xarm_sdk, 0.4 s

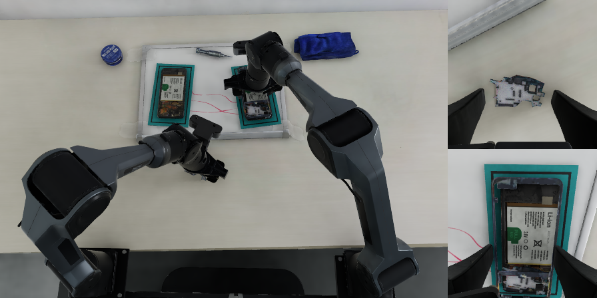R 450 -69 33, 10 1 -99, 13 -99 0, 73. L 244 76 12, 3 -2 -100, -44 -90 0, 81. Camera -2 1 847, 33 1 -94, 1 -100 -1
right.set_servo_cartesian([450.3, -69.4, 32.6, -180.0, -6.0, 7.5])
right.set_gripper_position(620)
left.set_servo_cartesian([244.5, 75.6, 11.6, 179.9, -2.2, -26.1])
left.set_gripper_position(693)

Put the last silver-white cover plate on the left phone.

right.set_servo_cartesian([449.6, -72.1, 26.2, -180.7, -5.5, 7.3])
right.set_gripper_position(511)
left.set_servo_cartesian([246.1, 76.6, 5.4, 179.9, -2.4, -26.3])
left.set_gripper_position(684)
